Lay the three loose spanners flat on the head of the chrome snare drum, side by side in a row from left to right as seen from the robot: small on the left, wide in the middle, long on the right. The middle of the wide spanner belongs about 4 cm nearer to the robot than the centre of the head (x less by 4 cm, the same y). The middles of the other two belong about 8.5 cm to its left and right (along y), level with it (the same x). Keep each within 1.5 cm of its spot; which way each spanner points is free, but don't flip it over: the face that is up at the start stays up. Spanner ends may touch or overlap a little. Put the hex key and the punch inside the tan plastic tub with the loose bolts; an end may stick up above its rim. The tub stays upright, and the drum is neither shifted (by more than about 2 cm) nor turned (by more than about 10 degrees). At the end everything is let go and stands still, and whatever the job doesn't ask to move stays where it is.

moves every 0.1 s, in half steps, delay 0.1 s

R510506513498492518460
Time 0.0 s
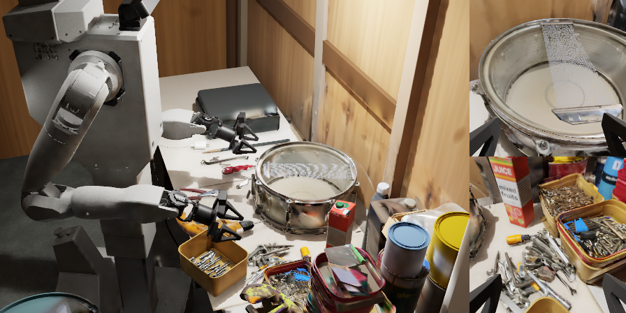C534 R506786581592538491490502401089e350773603 L523784697592536486486498401089e364773712

R520518530498486536460 L502498496
R532508537497482541460 L502498496
R540496536496480537469
R532508531494480535486
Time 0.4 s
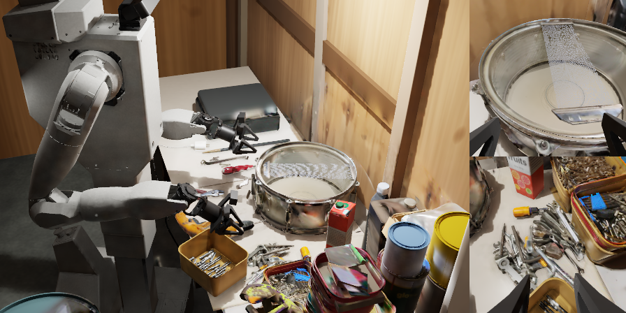C534 R507791586579561499499500400034e357775596 L523784697592536486486498401089e364773712

R528498517495490523500
R521512522496486535500e632428144
R522526530492480555500e697392113
R526532537490474570500e760358105
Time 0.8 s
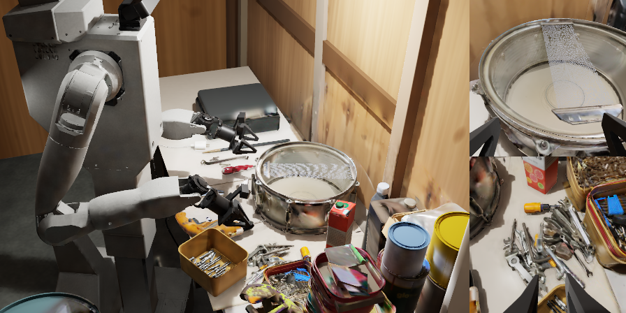C534 R512789591575566504505500400024e367776578 L523784697592536486486498401089e364773712

R526540533486470584500e806328114
R521554522479468597500e840296132
R506560497475472594500e806302174
R492562469470478588500e769308213
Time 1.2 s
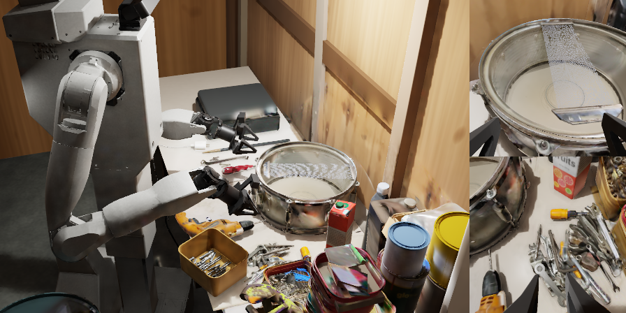C534 R519786603570570515514506401024e381774558 L523784697592536486486498401089e364773712

R482564448467484582500e732318246
R477562426466488574500e698330278
R476556414465492566500e665344312
R477550408468496556500e633362344
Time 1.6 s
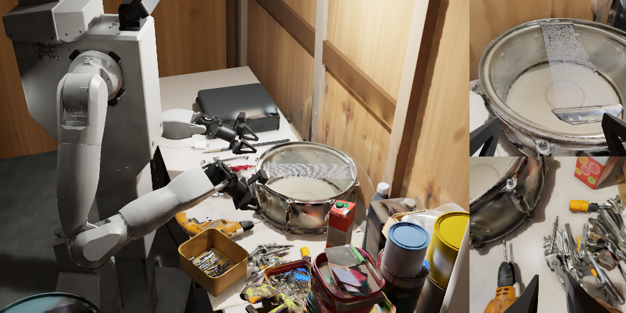C534 R520789609558579519522508403024e398766542 L523784697592536486486498401089e364773712

R481540410471500546500e604384375
R486528417476502535500e578406406
R496516432483502524500e551432436
R505504453489504511500e530460464
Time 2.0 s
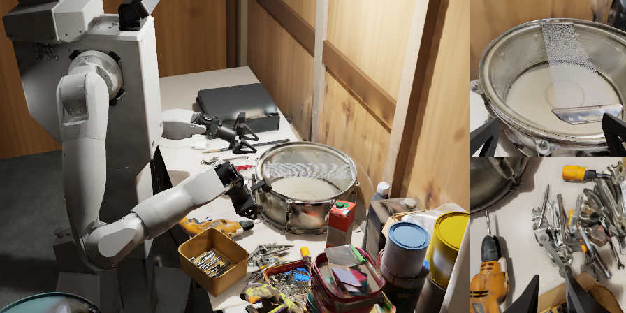C534 R516795602540591512523503403024e410755528 L523784697592536486486498401089e364773712

R513494476
R508500499
R499506510
R501504506
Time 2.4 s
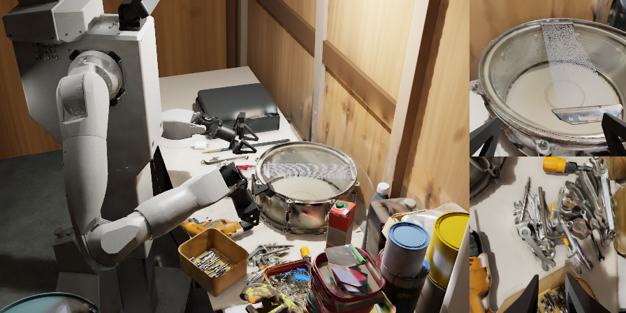C534 R517794596538592507521499402024e413750524 L523784697592536486486498401089e364773712

R502504504
R502502504
hold
hold
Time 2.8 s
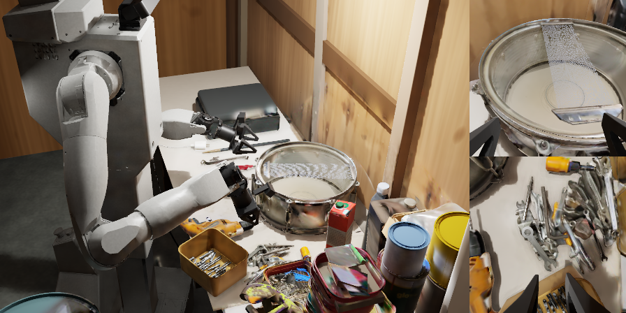C534 R517794597538592508522500402024e413750524 L523784697592536486486498401089e364773712

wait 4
R510504503
R521506506
R536526512498496500500e548482496
R546544513498492500500e558480497
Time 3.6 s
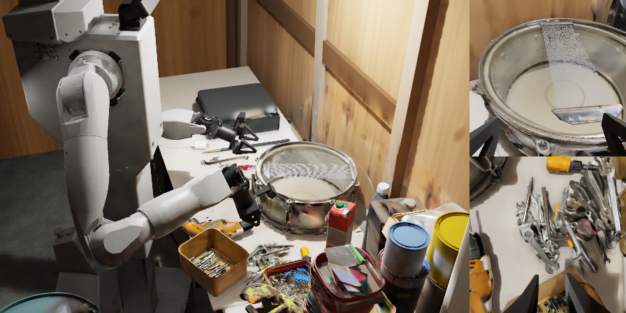C534 R518797599537593509522501402024e416751525 L523784697592536486486498401089e364773712

R559562505498490502500e561484507
R564568497496490500500
R556560499496492500500
R542556511496492502500e556490516
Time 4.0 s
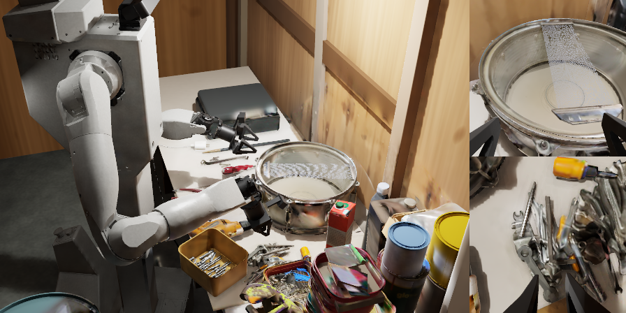C534 R528811600534593510528500404024e425749527 L523784697592536486486498401089e364773712

R534548516498492502500e557480507
R539536508498494500500
R545518493
R532520494498498496500e534480500
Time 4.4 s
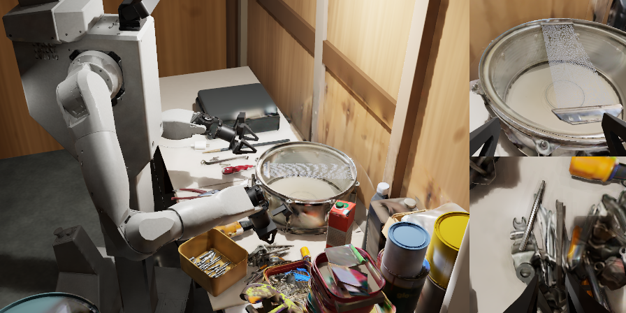C534 R532821603531595511533501406024e434747529 L523784697592536486486498401089e364773712

R508526503e531474492
R504524500
R515510492
R511510493
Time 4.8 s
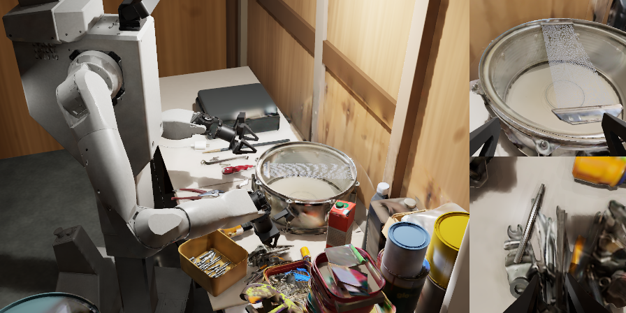C534 R533827604530595512535501406024e438745530 L523784697592536486486498401089e364773712

R506512497e521478493
R502514500e525474491
R508500497
R517486494
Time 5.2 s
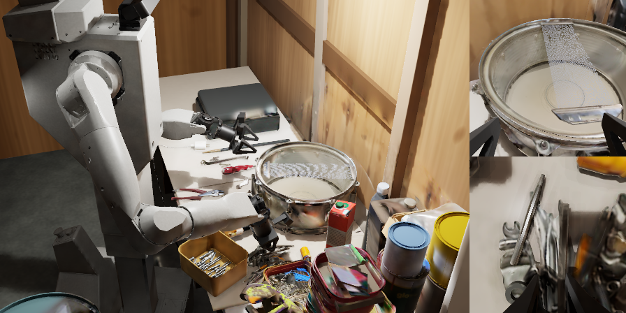C534 R532831605529595512535501406024e441743529 L523784697592536486486498401089e364773712

R512490497
R504498498
R504498498
hold
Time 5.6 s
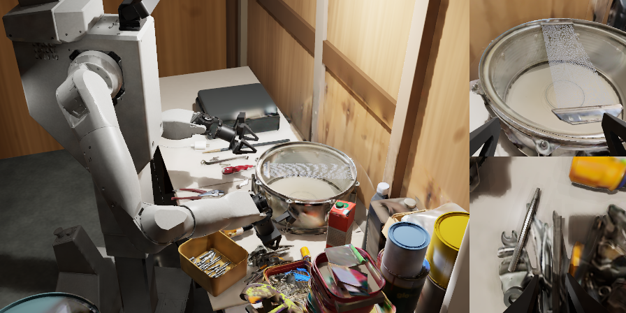C534 R535830604531594512534501406024e442742529 L523784697592536486486498401089e364773712

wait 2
R502510496
R501520494
R501522494
R500516498e516486498
R500510504e520482498
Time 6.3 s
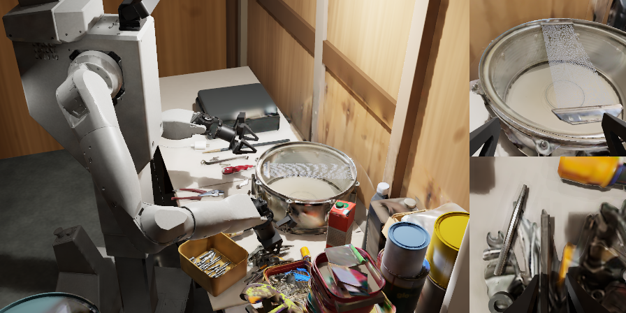C534 R534834602532594511534499406024e442742529 L523784697592536486486498401089e364773712

R504502504
R508498501
hold
R498500504
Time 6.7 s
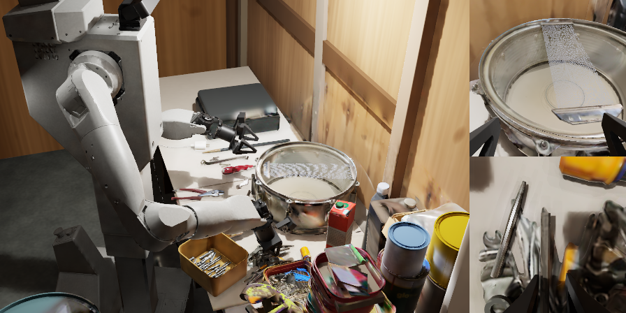C534 R535834602532594511534499406024e444740529 L523784697592536486486498401089e364773712

R498500504
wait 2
R500500502502500502476
R500500502500500502476
R502500498500500500489
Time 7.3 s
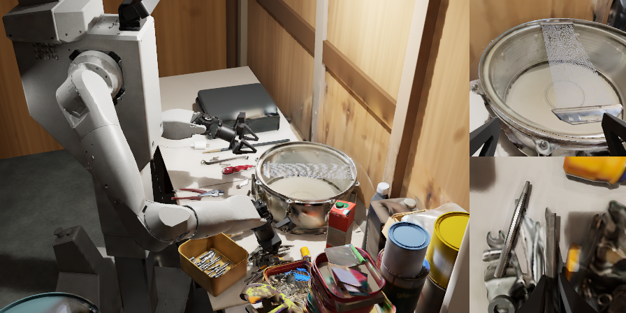C534 R535834603531594512534501406010e444740529 L523784697592536486486498401089e364773712

R502498498500500500493
R502498498500500500493
R500500500500500500493
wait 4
R506484499
R510468499
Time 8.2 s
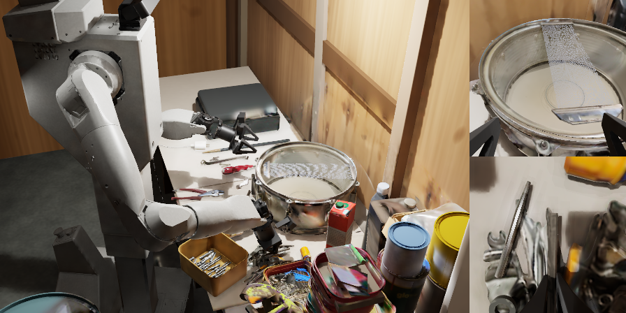C534 R535834603531594512534500406008e444740528 L523784697592536486486498401089e364773712

R506444497
R500424498500496500493
R468410484500492500493e490440445
R440402469498490502493e471426427
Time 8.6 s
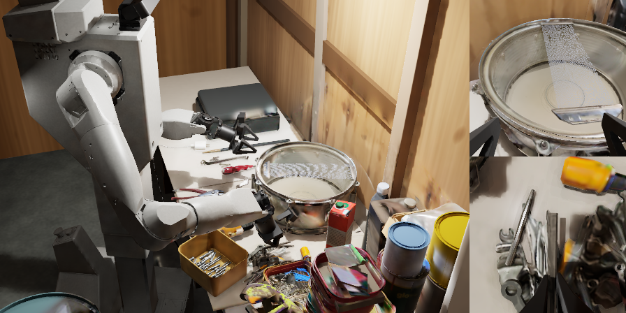C534 R534824603530595512536500407008e443736525 L523784697592536486486498401089e364773712

R412410452498490502493
R401426443496490500493
R375456446496488504493
R360474454497486506493e414434434
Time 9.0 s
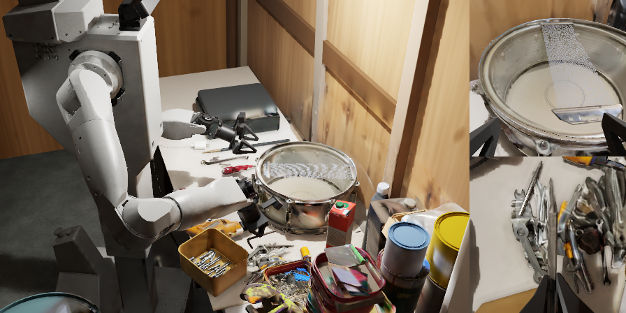C534 R519807595528595513543500410008e434723511 L523784697592536486486498401089e364773712

R353500463497488506493e413446444
R357514468498490504493
R387538483500490500493
R403568493498492502493
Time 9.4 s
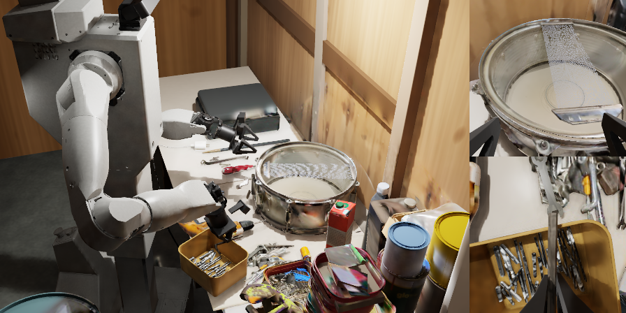C534 R492808589524596513550499414008e419715502 L523784697592536486486498401089e364773712

R432580508498494504493
R461576511500496504493
R485564510e494542517
R497552506500496500493e492540517
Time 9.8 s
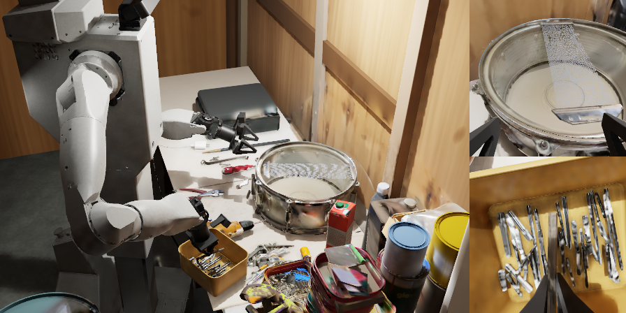C534 R479823589521597514554500416008e414718502 L523784697592536486486498401089e364773712

R491550505
R480550504
R489534505
R501524506
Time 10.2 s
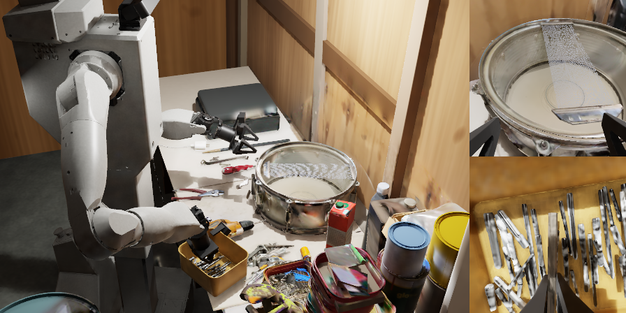C534 R478831589520597514555500416008e414723505 L523784697592536486486498401089e364773712

R502512504
R500504504
hold
hold
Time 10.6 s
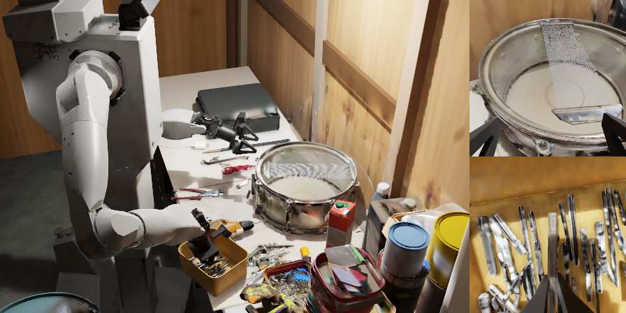C534 R479834589521597514555500416008e415725506 L523784697592536486486498401089e364773712

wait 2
R502498502500500500517
R506496501500500500517
R506484499500500500514
R506474501
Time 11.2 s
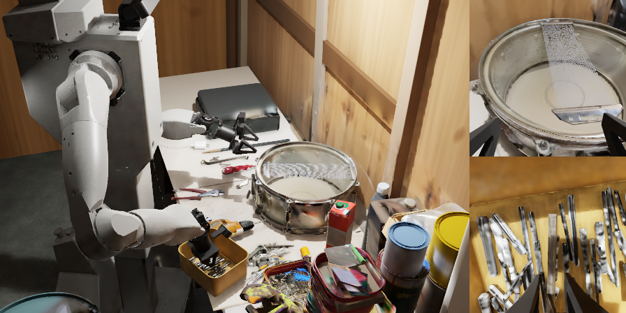C534 R480833589521597514555500416023e415724505 L523784697592536486486498401089e364773712

R504450502
R504434500
R510422501500504498500
R517418504500508498500
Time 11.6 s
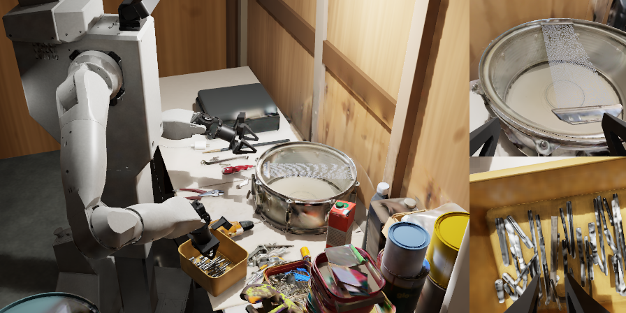C534 R480824590521597514555500416023e414721504 L523784697592536486486498401089e364773712

R549432526502512498500
R580448543502516498500
R608470560504522496500
R615484569503526494500
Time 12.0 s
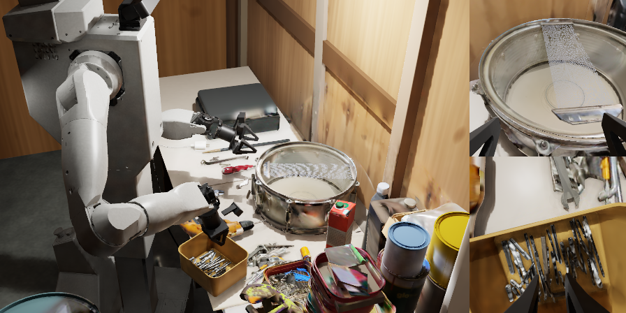C534 R491811594524597511545499411023e419722505 L523784697592536486486498401089e364773712

R614502565503528494500
R614512565504528496500
R611522558504528496500e589540570
R611526554504528496500e587532572
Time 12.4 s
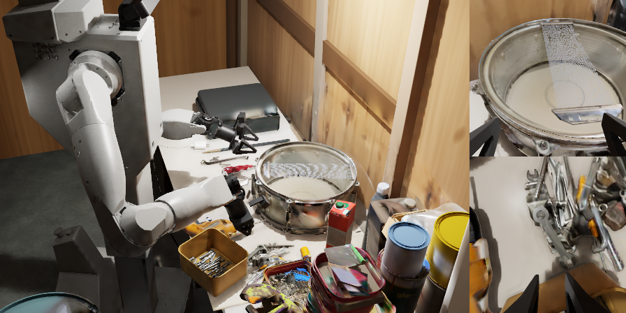C534 R513812604529595507526499403023e434733517 L523784697592536486486498401089e364773712

R600524543502524496500
R587524536502520496500
R562532529502514498500
R551536522502512498500
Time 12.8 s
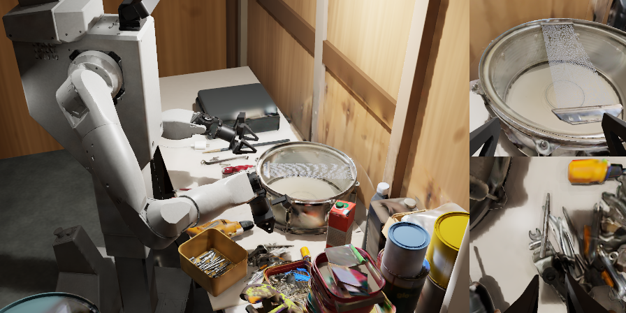C534 R532817612533594503510500401023e447738530 L523784697592536486486498401089e364773712

R540536513500510500500e534504534
R530536513500506500500e532500529
R521530508500504500500
R519524506
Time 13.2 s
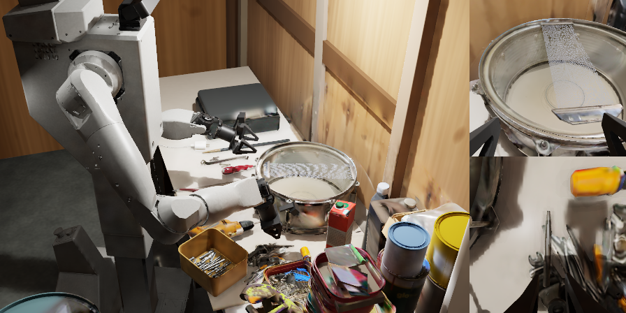C534 R538826614533594501504500400023e452741536 L523784697592536486486498401089e364773712

R506526503
R502526500
R498524500
R496524500e509496505
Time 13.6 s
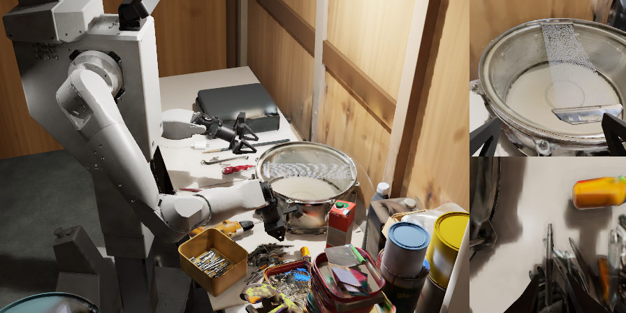C534 R541829614534594501503500400023e454742538 L523784697592536486486498401089e364773712

R496520502e510492503
R500514502
R508500501
R506496501
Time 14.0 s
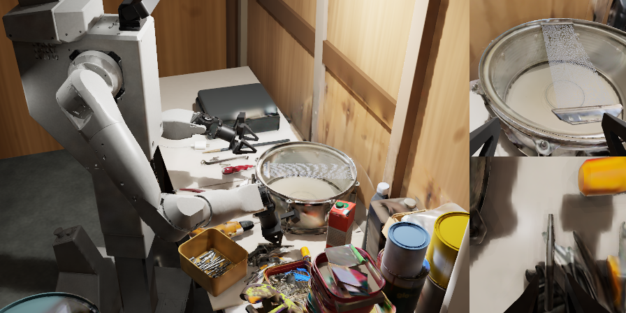C534 R539834614533594501504500400023e454742539 L523784697592536486486498401089e364773712

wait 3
R502504502
R502508502
R500514502
R500518502
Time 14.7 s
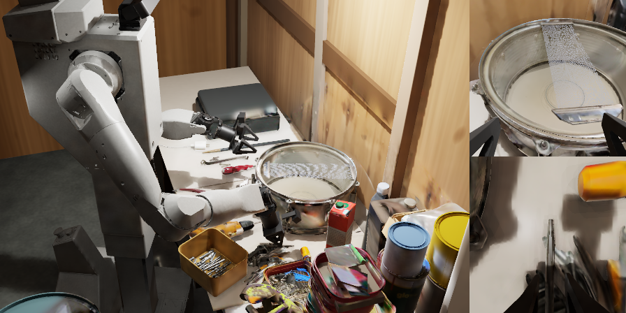C534 R540834615533594501503500400023e455742540 L523784697592536486486498401089e364773712

R500516500
R498516500
R494516501
R496514500
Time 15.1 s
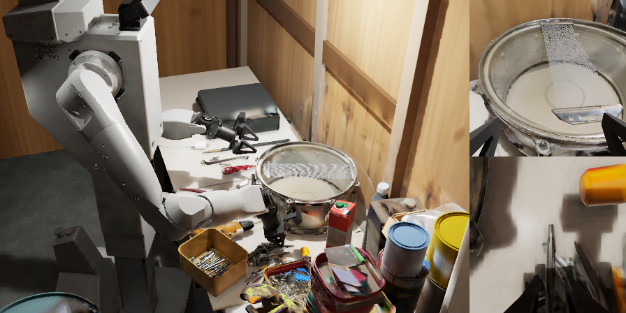C534 R541836615534594501503500400023e455742541 L523784697592536486486498401089e364773712

R496510502
R498506500
R498504500
R496504500
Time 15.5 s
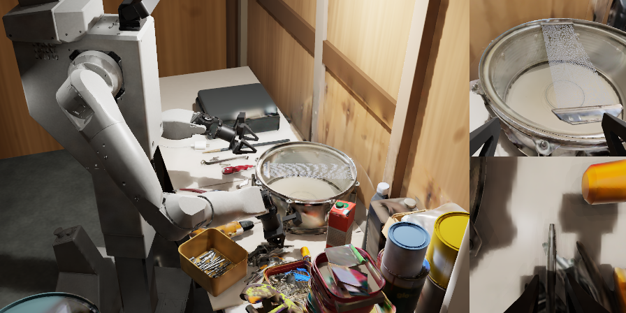C534 R541837615534594501503500400023e455743541 L523784697592536486486498401089e364773712

R498504500
R498502500
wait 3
R498500500500500498477
R500500500500500498477
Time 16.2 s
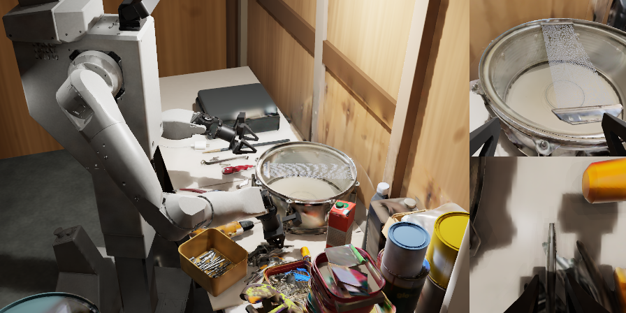C534 R541838615534594501503500400017e455743541 L523784697592536486486498401089e364773712

R498502498500500500490
R498502500500500500493
R498500500500500500493
R498500500500500500493
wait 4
R504486500
R510472501
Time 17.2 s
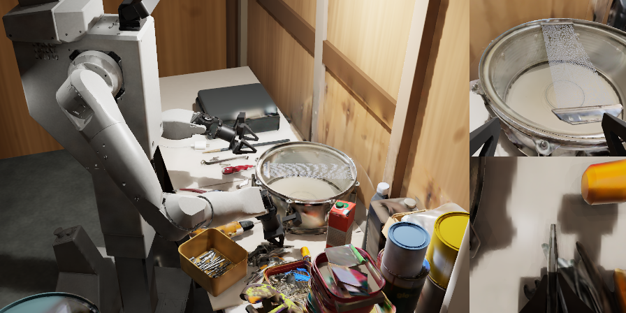C534 R541838615534594501503500400008e455743541 L523784697592536486486498401089e364773712

R502448498500498500493
R493432493502494500493
R467412476502486498493
R443406458500482496493
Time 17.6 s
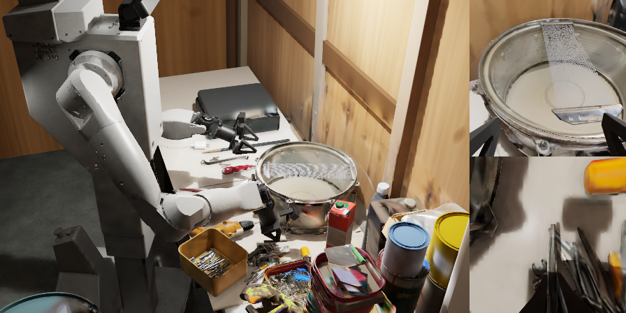C534 R537828615533594504508501400008e452739534 L523784697592536486486498401089e364773712

R415412445500476498493
R405422441498472498493
R392430440498468500493e420430403
R384430441500464498493e409428406
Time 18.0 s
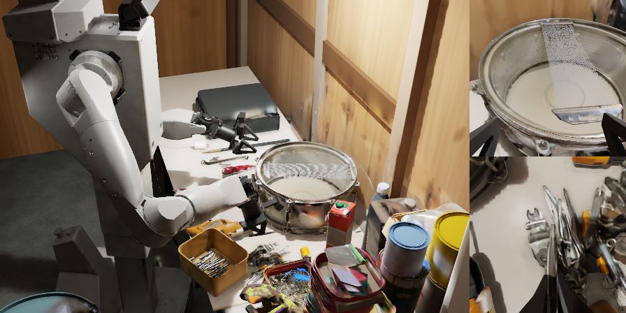C534 R521816608532594508523501403008e443730520 L523784697592536486486498401089e364773712

R376442440500462498493e397428411
R364452435500460498493e383428415
R358482436498460500493e379438427
R354506438498460500493e378446440
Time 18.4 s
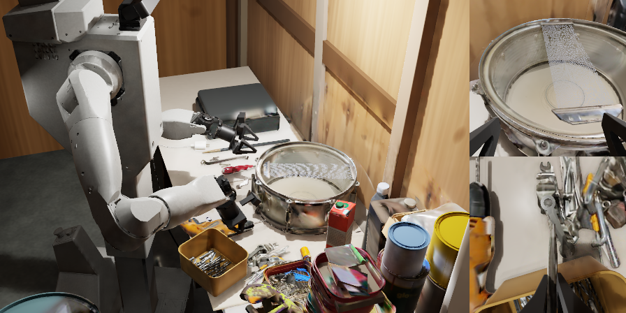C534 R503807600531594516544501410008e428720507 L523784697592536486486498401089e364773712

R369550449498464502493e401472461
R395580460498470502493e429496482
R443582476498482502493
R479572494500488502493
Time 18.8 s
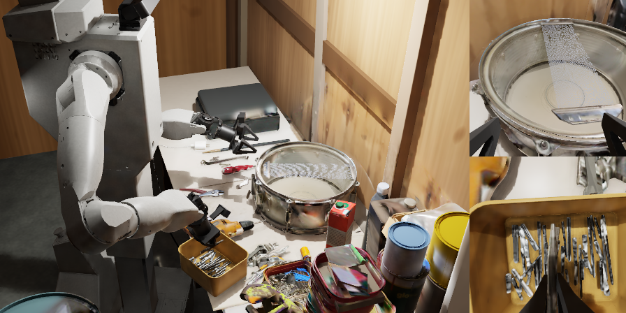C534 R479818592525594522563501423008e412715501 L523784697592536486486498401089e364773712

R506550503500492498493
R512542503500494496493e498536514
R506536503e489534513
R496540502500496500493
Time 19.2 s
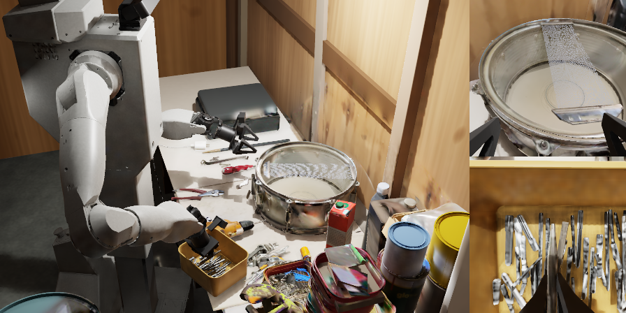C534 R480827591525594523568500426008e413720503 L523784697592536486486498401089e364773712

R490538501
R500524504
R512506503
R512498501
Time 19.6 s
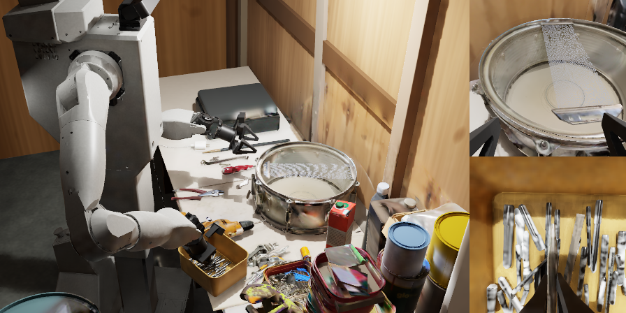C534 R477835592523595523569501427008e412724504 L523784697592536486486498401089e364773712

R510496501e494506501
R510496501
R506498499
hold
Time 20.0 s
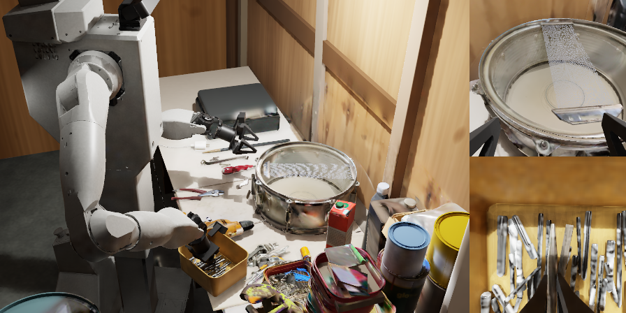C534 R479834592525594523569500427008e411724505 L523784697592536486486498401089e364773712

R506496499
R506496499
R506498499
hold
